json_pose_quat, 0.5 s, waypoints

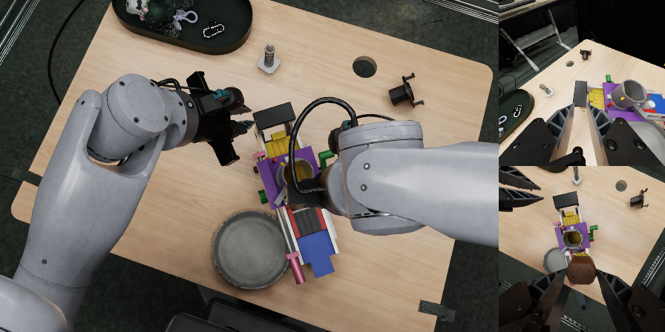R 290 -27 233, 15 9 -98, 43 -90 -2, 45. L 379 127 183, 51 -45 -74, -74 -67 -10, 18. Camera 93 23 937, 27 9 -96, 33 -95 0
{"right": {"position": [0.290, -0.027, 0.233], "rotation": [0.030, -0.972, -0.218, -0.083], "gripper": 0.045}, "left": {"position": [0.379, 0.127, 0.183], "rotation": [0.105, 0.844, -0.395, 0.348], "gripper": 0.018}}

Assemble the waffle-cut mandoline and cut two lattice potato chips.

{"right": {"position": [0.321, 0.017, 0.206], "rotation": [0.034, -0.963, -0.251, -0.094], "gripper": 0.000}, "left": {"position": [0.448, 0.162, 0.164], "rotation": [0.128, 0.855, -0.357, 0.354]}}
